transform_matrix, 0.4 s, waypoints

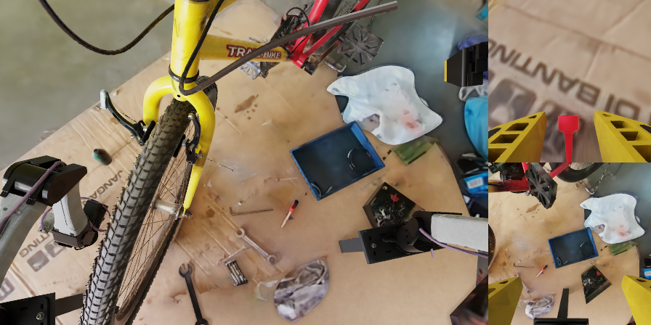R 275 -503 657, 48 1 -88, 1 -100 0, 94. L 235 470 25, 34 61 -72, 88 -47 1, 45. Camera 38 1 1061, 30 -14 -94, -19 -98 9
right matrix: 0.878 0.007 0.479 0.275 0.005 -1.000 0.005 -0.503 0.479 -0.002 -0.878 0.657; gripper: 0.094
left matrix: 0.334 0.881 0.335 0.235 0.634 -0.473 0.612 0.470 0.698 0.008 -0.716 0.025; gripper: 0.045

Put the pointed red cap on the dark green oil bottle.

right matrix: 0.877 0.007 0.480 0.275 0.005 -1.000 0.005 -0.503 0.480 -0.002 -0.877 0.657
left matrix: 0.350 0.879 0.324 0.230 0.627 -0.477 0.616 0.467 0.696 -0.013 -0.718 0.014; gripper: 0.046
